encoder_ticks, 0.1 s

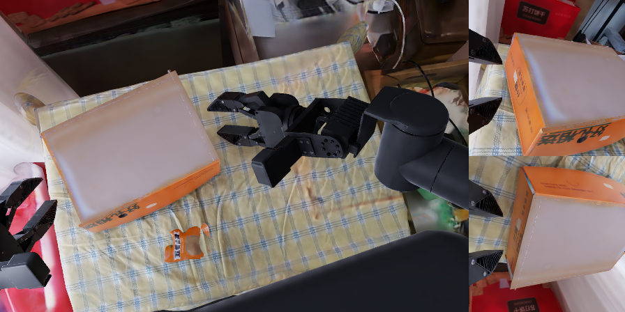R joints -12 -35 50 -91 33 -3 23, 395 -2 56, 39 67 -63, 76 16 63, 45. L joints 31 56 -9 -95 -22 -15 -7, 329 320 59, 64 -43 -63, -75 -17 -64, 45. Camera 154 28 935, 18 -4 -98, -23 -97 0
1911,1645,2619,1014,2418,2012,2315,45,2396,2684,1944,973,1795,1874,1963,45

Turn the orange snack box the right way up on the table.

1910,1655,2624,1017,2426,2015,2314,44,2387,2675,1935,969,1787,1884,1960,44
